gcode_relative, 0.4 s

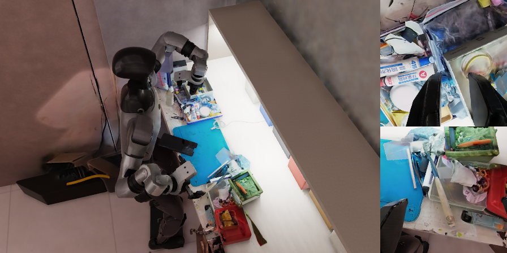R 172 -273 153, 74 32 -59, 39 -92 0, 81. L 195 214 94, -16 22 -96, 14 97 20, 21. Camera 101 -850 1196, 5 62 -78, 100 -8 0

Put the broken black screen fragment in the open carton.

T2 G91 G1 X-24.3 Y-34.1 Z-16.4 A-1.3 B6.0 C-4.1 S21.9
